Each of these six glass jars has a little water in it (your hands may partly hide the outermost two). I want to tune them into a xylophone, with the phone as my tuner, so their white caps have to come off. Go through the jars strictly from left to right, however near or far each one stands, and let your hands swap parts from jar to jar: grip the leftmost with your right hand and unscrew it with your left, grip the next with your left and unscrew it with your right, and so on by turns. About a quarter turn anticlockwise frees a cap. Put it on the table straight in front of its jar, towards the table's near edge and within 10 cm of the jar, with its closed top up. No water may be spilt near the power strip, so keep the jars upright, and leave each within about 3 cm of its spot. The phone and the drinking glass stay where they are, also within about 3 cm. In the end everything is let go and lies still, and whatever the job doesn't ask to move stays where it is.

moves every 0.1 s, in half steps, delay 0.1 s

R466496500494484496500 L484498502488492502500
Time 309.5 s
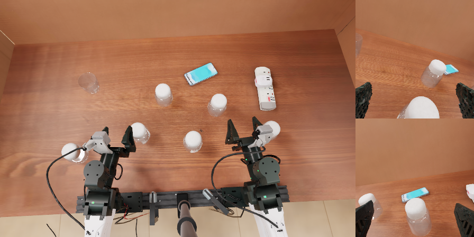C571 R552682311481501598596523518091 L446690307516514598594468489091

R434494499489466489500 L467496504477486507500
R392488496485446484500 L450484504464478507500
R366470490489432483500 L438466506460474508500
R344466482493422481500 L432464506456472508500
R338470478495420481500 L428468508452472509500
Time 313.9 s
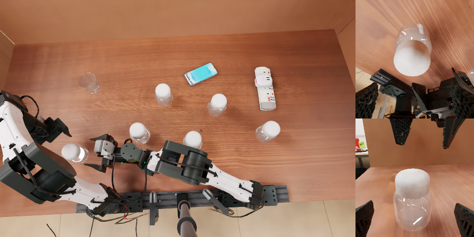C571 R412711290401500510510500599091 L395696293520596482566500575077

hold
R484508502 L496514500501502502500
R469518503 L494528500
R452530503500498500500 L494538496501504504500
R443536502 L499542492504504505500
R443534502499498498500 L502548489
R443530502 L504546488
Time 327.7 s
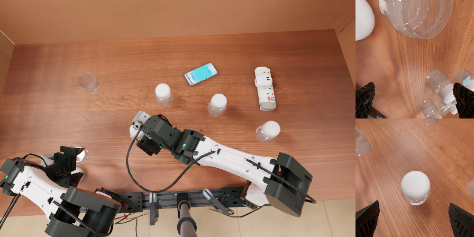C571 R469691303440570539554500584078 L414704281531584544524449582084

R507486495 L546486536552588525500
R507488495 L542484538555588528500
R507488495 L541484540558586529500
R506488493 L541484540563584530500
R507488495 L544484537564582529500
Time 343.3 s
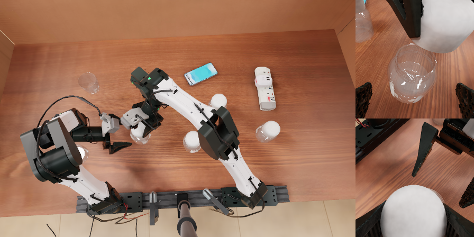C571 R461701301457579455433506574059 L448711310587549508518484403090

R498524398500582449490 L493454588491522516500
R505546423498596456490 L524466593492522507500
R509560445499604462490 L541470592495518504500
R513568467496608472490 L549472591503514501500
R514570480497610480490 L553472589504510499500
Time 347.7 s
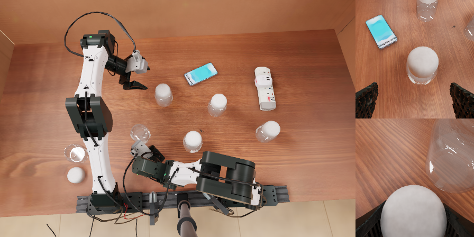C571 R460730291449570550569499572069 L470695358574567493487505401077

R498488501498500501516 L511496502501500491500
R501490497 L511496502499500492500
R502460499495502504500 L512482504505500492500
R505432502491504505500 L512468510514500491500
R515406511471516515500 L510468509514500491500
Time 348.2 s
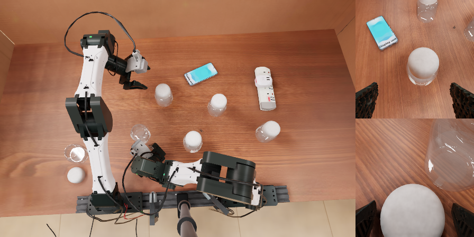C571 R462730291453573549570498571085 L470695359575566495487507401077

R520392520452528526500 L508468505512500491500
R535408525433540532500 L508462504512500491500
R542426521423546533500 L507456506512500493500
R547436512418548531500 L500454506512498493500
R550434507414546532500 L494454507512496493500
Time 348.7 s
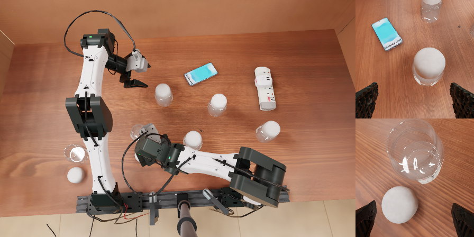C571 R472715297457584532586526545085 L470695361575566497487510401077

R551430528424528524500 L493456505511496494500
R552428547433506521500 L495454504511498494500
R538438573463468520500 L496454500508498493500
R525456589489434521500 L495454498508498493500
R527484590507410525500 L495458498506496493500
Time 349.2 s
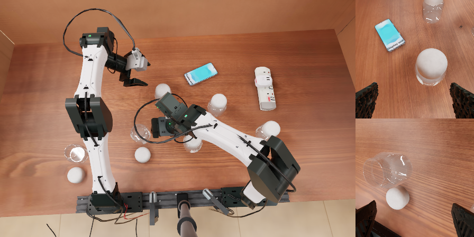C571 R485704313455589506587543522085 L470694361575566498487511401077

R533492588516400532500 L494458500508496493500
R537492587526400546500 L494458500508496493500
R535488587534402558500 L493458498508496493500
R530486581544408567500 L495464498506498493500
R522484577551412573500 L496470495502498495500
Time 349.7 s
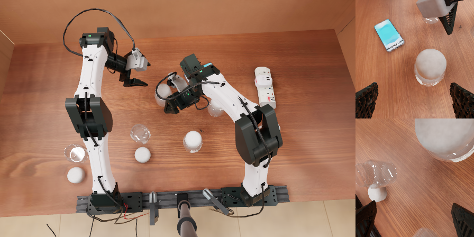C571 R495707335440579488555552565085 L470693361575566498487511401077

R516484565558420574507 L498482494500498496500
R511484562563426577507 L500492494499498496500
R511486553566436580500 L503500490497500497500
R511488553570446583500 L506506487493500498500
R508494544567456582500 L507508485490502497500
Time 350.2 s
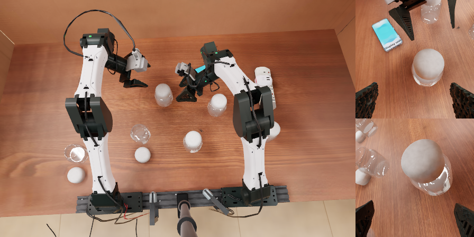C571 R500710351420557481503535594091 L470695360575566496487509401077

R505494541563466581500 L512512481489502498500
R486498526549472569500 L521524477486504497500
R473500519539478558500 L533538473482508498500
R478490508526486541500 L526528479486506497500
R489480504516494530500 L516522485490502497500
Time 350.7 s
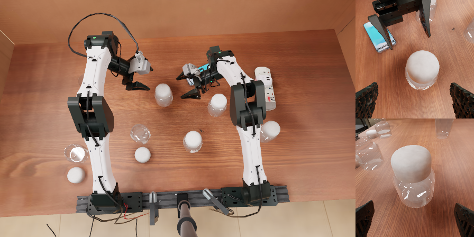C571 R499715357408534478478505598091 L474698357575566490484503401077

R493474498508498522500 L505514490492500496500
R495476498503500518500 L504508492495500498500
R497480497499500515500 L502502495
R496480495499500513500 L503502497
R497482497499500513500 L502502495
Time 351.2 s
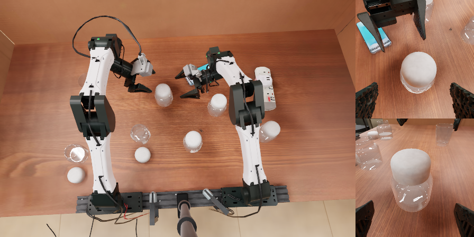C571 R498714358407531478477500597091 L474699356575565488484501401077

R497482497499500513500 L502502495
R497482497499500513500 L502502495
R497482497499500513500 L502502495
R497482497498500511500 L502502495
R497482497496500512500 L502502495
R497482497496500512500 L503500497
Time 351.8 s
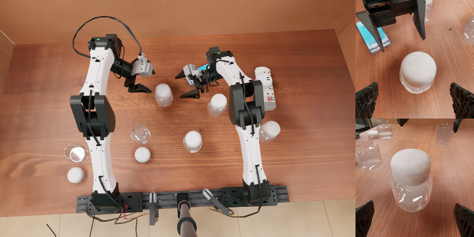C571 R498714358407531478477499597091 L474700356575565488484500401077

R497486497496500512500
R496488495496500512500
R498490494496500512500
R498490494496502512500
R498490494496502512500
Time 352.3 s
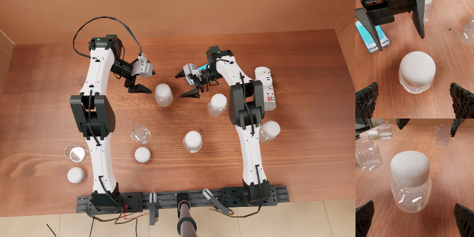C571 R498713358407531478477498597091 L474700356575565488484500401077

R499490492492500512500
R498486488489500511500
R498486494493500511500
R497488497496502512500
R497488497496502512500
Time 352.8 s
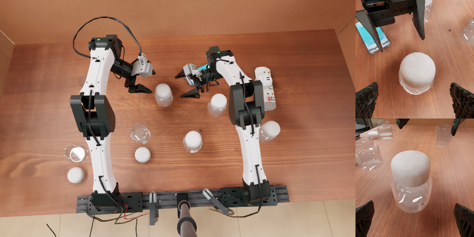C571 R498713358407531478477499597091 L474699356575564488484500401077

R497488493494500513500
R498488490492500512500
R499488492493500511500
R498488494493502511500
R498488494494502513500
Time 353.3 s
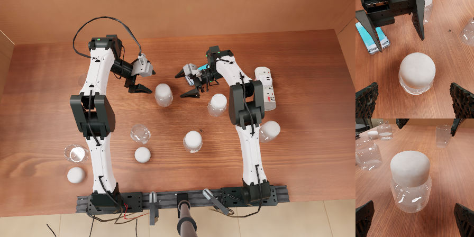C571 R498713358407531478477498597091 L474699356575564488484500401077

R497488493493500511500
R498488490492500512500
R497488493493500511500
R498488494496502512500
R498490494496502512500
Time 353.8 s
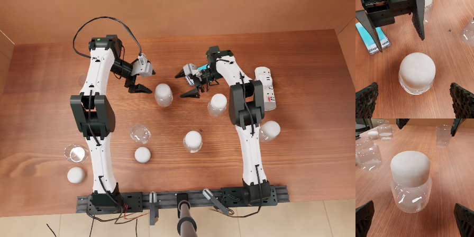C571 R498713358407531478477498597091 L474699356575564488484500401077

R499488492493502511500
R498486490489500511500
R498486490491500510500
R498486494493500511500
R498488494496502512500
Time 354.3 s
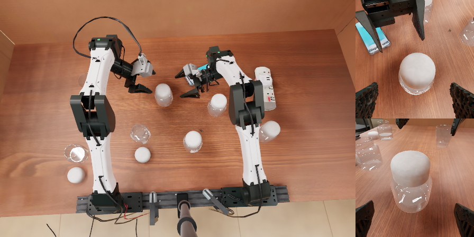C571 R498714358407531478477499597091 L474699355575564487484500401077

R498488494496502512500
R499488492493500511500
R498486490491500510500
R498486494493500511500
R497486497496502512500
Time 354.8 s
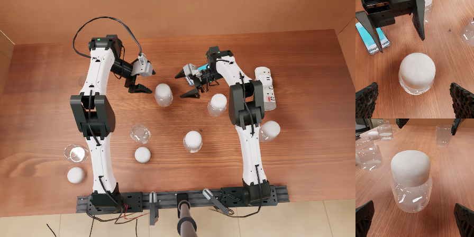C571 R498714358407531478477499597091 L474699355575564487484500401077

R499488496496502512500
R497488493493500511500
R498488490492500512500
R499488492493500511500
R498488494496502512500
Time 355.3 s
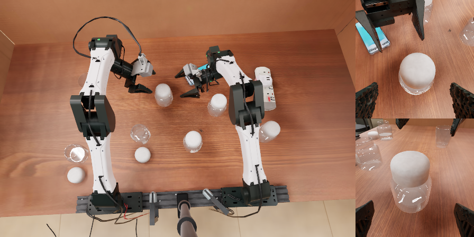C571 R498713358407531478477499597091 L474699355575564487484500401077

R498488494496502512500
R499488492493502511500
R498486490491500510500
R498486490491500510500
R499486492493500511500
